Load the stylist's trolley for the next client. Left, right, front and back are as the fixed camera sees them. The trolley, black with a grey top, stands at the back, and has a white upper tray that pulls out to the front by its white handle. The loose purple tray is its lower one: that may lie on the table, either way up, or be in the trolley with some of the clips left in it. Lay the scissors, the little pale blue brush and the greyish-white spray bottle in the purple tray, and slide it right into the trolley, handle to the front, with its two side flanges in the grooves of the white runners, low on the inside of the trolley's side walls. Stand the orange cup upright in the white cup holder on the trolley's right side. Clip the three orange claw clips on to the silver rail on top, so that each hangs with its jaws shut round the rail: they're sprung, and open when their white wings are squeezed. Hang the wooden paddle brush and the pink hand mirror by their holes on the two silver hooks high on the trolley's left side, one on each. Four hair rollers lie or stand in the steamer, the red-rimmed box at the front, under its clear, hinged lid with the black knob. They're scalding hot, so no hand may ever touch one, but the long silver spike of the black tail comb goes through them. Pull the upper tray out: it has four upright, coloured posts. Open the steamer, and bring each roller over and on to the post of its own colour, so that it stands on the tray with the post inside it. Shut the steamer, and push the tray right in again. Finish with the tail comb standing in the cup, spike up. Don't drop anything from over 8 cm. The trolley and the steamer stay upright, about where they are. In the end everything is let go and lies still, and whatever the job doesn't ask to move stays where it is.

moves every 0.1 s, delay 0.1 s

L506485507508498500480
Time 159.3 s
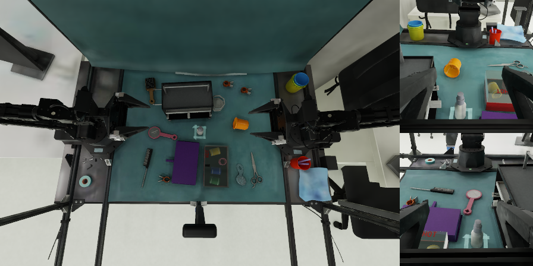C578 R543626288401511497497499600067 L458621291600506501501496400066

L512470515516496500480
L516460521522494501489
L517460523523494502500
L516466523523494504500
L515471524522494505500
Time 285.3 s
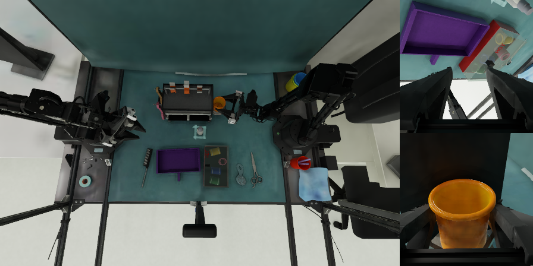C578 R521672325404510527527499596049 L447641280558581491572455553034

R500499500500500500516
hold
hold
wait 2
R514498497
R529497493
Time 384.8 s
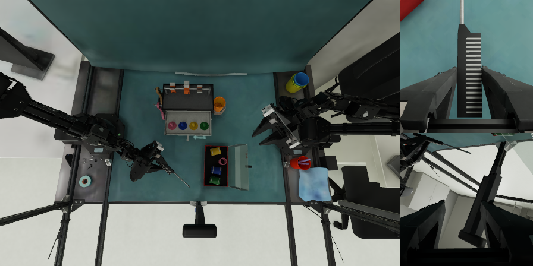C578 R548629274431559458569536436034 L464673252562572469438521424023

L520490492495479509490
L520490492494479510490
L518492491493479511490
L518493491493481511490
L513500493495487507490
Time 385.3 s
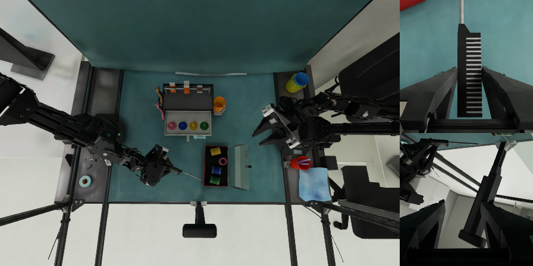C578 R548629274431559458569536436034 L471672249557580483463506407023

L509505495497493503490
L507506496498497500490
L507503496
L506503496499499499490
L506503497
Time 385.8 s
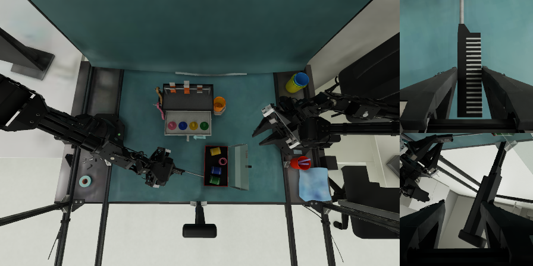C578 R548629274431559458569536436034 L472675248554583485472501404023

L505504497
L506502497499500499490
L505500497
L505497498
L505495499
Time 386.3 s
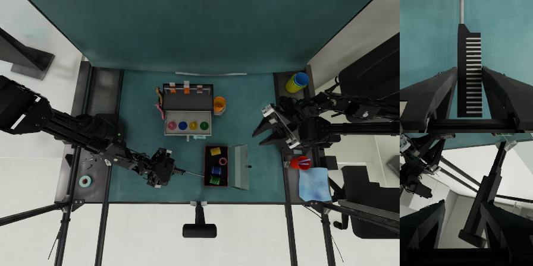C578 R548629274431559458569536436034 L473678248553584485473500404023

L505495499
L505495499
L505495499
L505495498
L503496499
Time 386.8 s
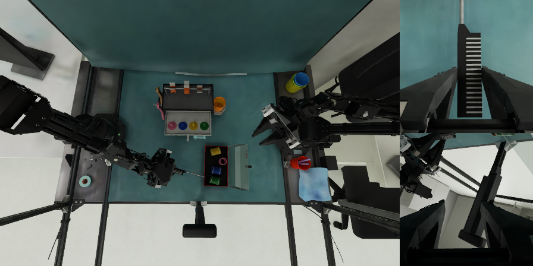C578 R548629274431559458569536436034 L473678247553583485473500404023

L502498500
L501498499
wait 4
L510501497
L520503495
L526506494
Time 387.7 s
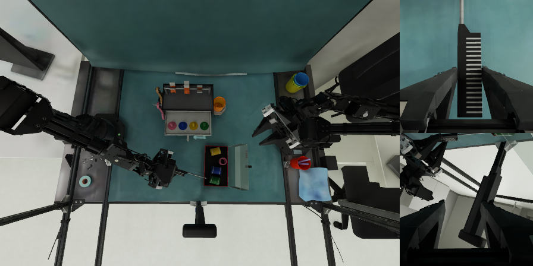C578 R548629274431559458569536436034 L476677246554583484472500404023

L528506495500499502490
L527505495
L523505496
L519504497
L511503499
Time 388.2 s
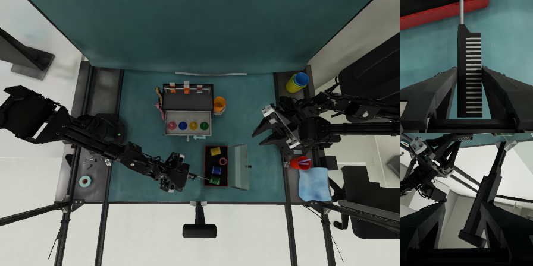C578 R548629274431559458569536436034 L487678243553583484472500404023

L509503500
L509503500501500501490
L510502500
L509502501
L510502500
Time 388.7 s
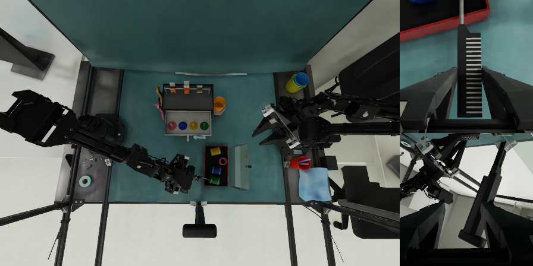C578 R548629274431559458569536436034 L491679241553584484471500404023

L509502501
L507502501
L505501502
L503500503
L502500502
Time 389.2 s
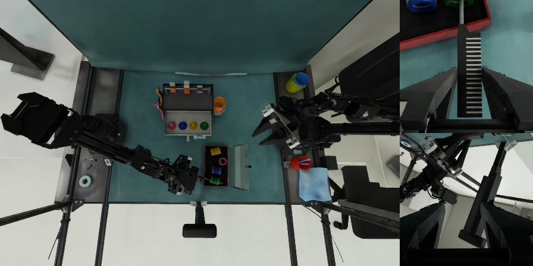C578 R548629274431559458569536436034 L493680241553584484471500404023

L501501502
L502500502
L501501502
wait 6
L499489501498500494490
L499478501496500487490
